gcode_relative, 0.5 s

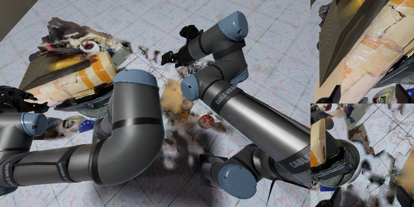R 488 17 563, 22 59 -78, 31 -80 -52, 88. L 230 666 557, 57 44 -70, -10 -80 -59, 88. Camera 84 5 1017, 37 11 -92, 12 -99 -7

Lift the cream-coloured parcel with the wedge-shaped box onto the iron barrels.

T1 G91 G1 X8.1 Y24.6 Z-7.5 A2.3 B1.0 C1.6 S87.6
T2 G91 G1 X-9.4 Y19.9 Z-8.1 A2.8 B0.2 C-0.1 S87.6
